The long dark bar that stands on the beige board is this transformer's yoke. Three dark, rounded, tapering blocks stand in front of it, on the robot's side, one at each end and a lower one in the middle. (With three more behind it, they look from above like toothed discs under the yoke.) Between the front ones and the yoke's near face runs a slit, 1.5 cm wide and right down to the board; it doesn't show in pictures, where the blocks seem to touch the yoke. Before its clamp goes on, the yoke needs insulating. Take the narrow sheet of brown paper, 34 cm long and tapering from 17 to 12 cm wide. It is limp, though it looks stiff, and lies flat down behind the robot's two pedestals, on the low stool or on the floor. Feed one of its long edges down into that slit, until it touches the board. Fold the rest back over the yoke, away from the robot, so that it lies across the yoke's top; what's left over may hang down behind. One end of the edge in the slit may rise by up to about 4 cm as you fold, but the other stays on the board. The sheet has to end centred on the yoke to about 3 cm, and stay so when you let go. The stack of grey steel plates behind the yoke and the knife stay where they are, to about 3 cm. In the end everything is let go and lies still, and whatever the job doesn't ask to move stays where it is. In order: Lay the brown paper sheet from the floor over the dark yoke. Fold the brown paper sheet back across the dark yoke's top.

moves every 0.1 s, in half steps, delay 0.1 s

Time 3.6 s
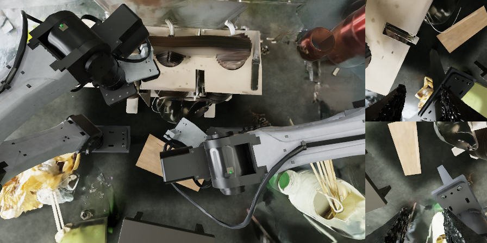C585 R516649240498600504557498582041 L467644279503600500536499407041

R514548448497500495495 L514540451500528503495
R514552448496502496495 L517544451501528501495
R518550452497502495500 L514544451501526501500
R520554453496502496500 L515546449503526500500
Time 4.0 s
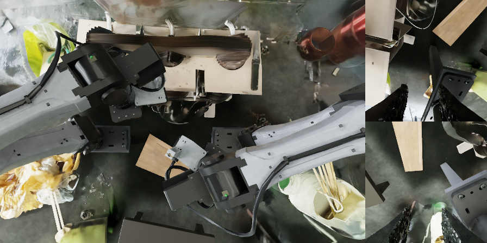C585 R518657232499600504552497585036 L470653270499600498517498401036

R521556455 L518548452503526497500
R524558457497504497500 L517548451503526497500
R523560459497504497500 L517552454504526496500
R520564459 L520556453502526494500
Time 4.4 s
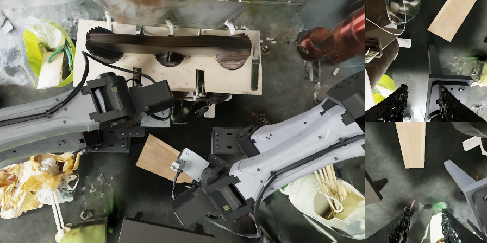C585 R520665227499600504550497587036 L472660262498600499501499400036

R522566460497504497500 L520562453501526496500
R522570463497504497500 L520568459501524496500
R518574465496506499500 L522574463501522496500
R518578468496506499500 L521576465501522496500
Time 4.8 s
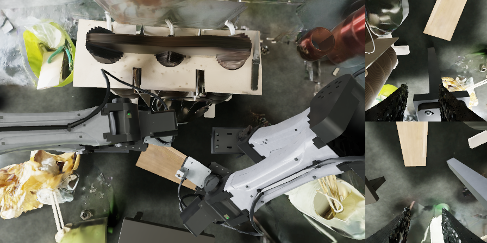C585 R524676221500600504548496588036 L473671255498600499483499401036

R513556474496506499500 L521554476502516494500
R508558475494506500500 L522556482501514493500
R507564477494506500500 L520566486501512493500
R516580485 L513582485501516496500
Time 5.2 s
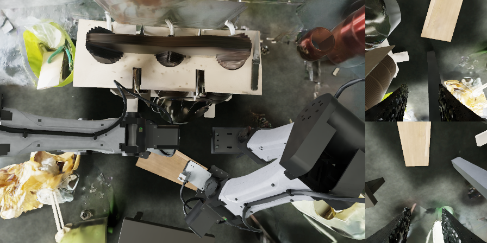C585 R525688218500600504548497587036 L474684250497600499473499404036

R513560488 L513562488500514494500
R506558484494504500500 L522560490501516490500
R503564481493506502500 L514570491501518493500
R509580490 L508586491501520496500
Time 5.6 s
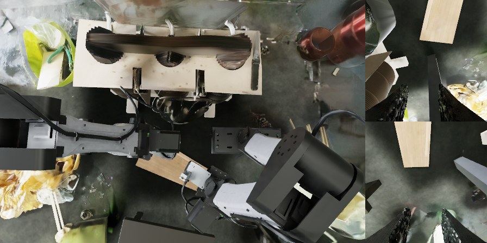C585 R526697217500600504549497587036 L475694249497600499468499405036

R511562494 L514564494501516493500
R506558487494504500500 L515562495499516492500
R503564484493504502500 L518568495499516492500
R509578492 L512584495501518493500
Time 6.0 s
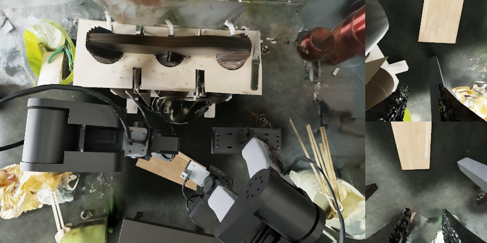C585 R527710216500600504550497587036 L474707248496600500461498408036

R508560491 L512564495499516492500
R502558483493504502500 L522562496499516489500
R496564475492502503500 L527568497499514486500
R500578484 L514584499499514492500
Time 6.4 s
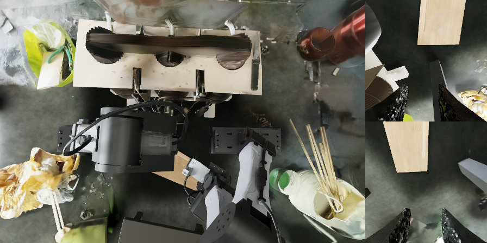C585 R528719217500600505550496586036 L473717248496600500456498410036

R504560490 L521564497499512492500
R502558491 L531562501499512489500
R501564493496504499500 L531568504501510487500
R509578502 L512586508500510494500
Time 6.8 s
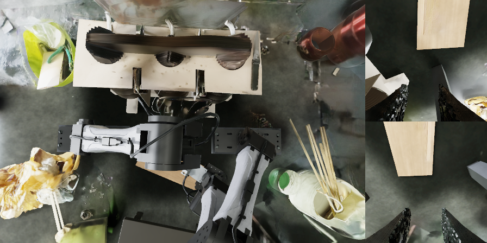C585 R527730215498600503550499586036 L474729248498600499451499413036

R509560505 L503566505500508497500
R507558504 L508564509500506494500
R506564505 L511570512500506494500
R508576512 L501582514
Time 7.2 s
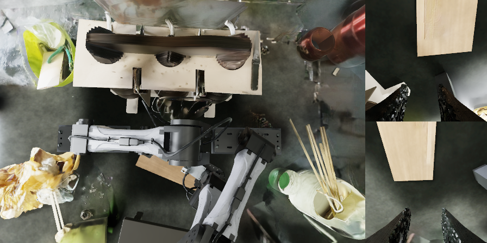C585 R527741215498600502550499587036 L474741248499600499448499414036

R511562518 L495564512
R508550515 L498554511
R506544511 L501548511
R509542514 L496548510
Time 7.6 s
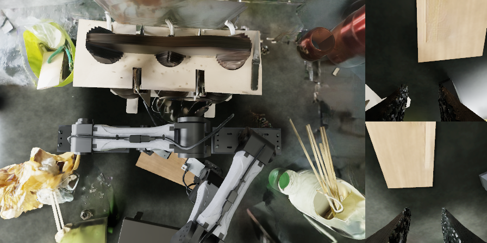C585 R527751216498600502551500586036 L474752250500600499447500415036

R512538519 L489540509
R512530519502500494500 L489532506
R512526516502500494500 L491526508
R512522516502500494500 L490524505
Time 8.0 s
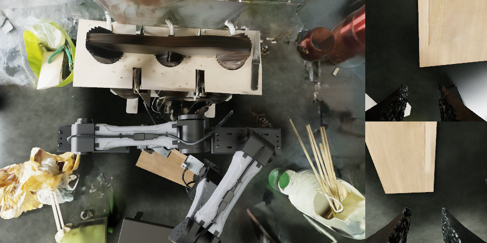C585 R527756217497600501552501585036 L474758251501600499447500415036

R514522515502498494500 L489524506
R514522518504498493500 L488524505
R515522519505500494500 L486524506
R515518519505500494500 L488518505
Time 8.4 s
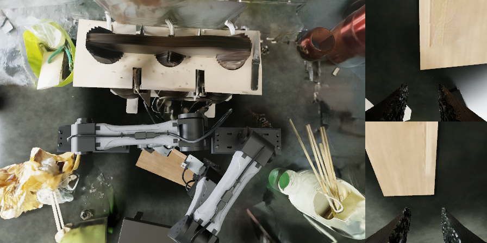C585 R527759217497600500552502586036 L474761252502600499447500415036

R515512519505500494500 L487512502
R515508516505500494500 L489508501
R514506515505500494500 L489506501
R515506516505500494500 L489506501
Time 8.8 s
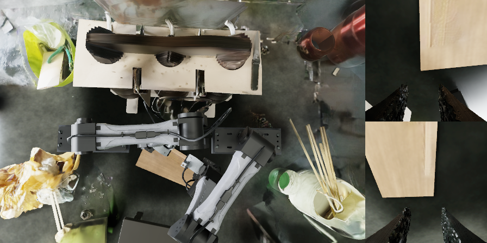C585 R527760217497600500552502586036 L474762252502600499447500415036

R515506516505500494500 L487506502
R515504516505500494500 L487506502
R512504513504500493500 L489504501
R509502511502500494500 L492502501
R508500509 L492500501
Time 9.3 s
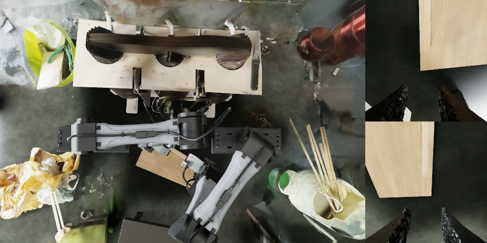C585 R528761218498600501552500586036 L473762252502600499447500415036

R506500508 L492500501
R505500507 L490500499
R502500504 L493500499
L496500499
